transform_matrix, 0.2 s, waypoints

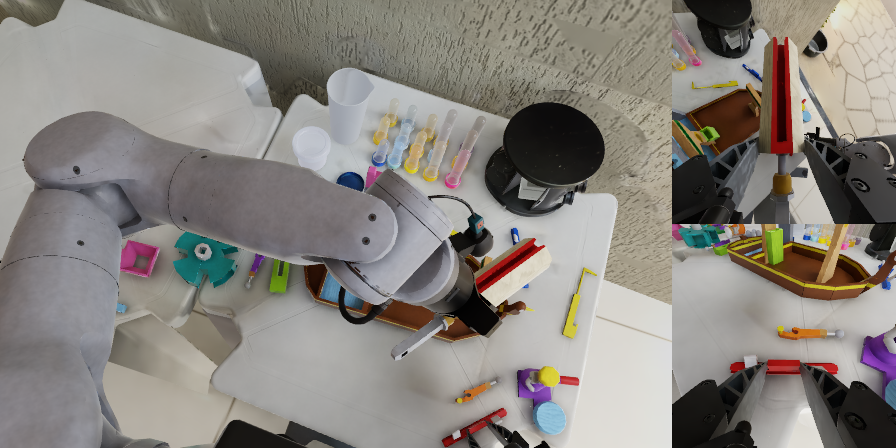R 169 -226 19, 52 50 -70, 69 -72 0, 34. L 284 -97 311, 16 -47 -87, -52 -79 33, 46. Camera 100 12 897, 37 13 -92, 34 -94 0
right matrix: 0.501 0.695 0.516 0.169 0.486 -0.719 0.496 -0.226 0.716 0.002 -0.698 0.019; gripper: 0.034
left matrix: 0.837 -0.524 0.158 0.284 -0.403 -0.785 -0.470 -0.097 0.370 0.330 -0.868 0.311; gripper: 0.046

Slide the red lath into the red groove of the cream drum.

right matrix: 0.502 0.695 0.514 0.170 0.487 -0.719 0.497 -0.226 0.715 0.001 -0.699 0.019; gripper: 0.000
left matrix: 0.837 -0.525 0.158 0.284 -0.403 -0.784 -0.472 -0.097 0.371 0.331 -0.868 0.310; gripper: 0.000
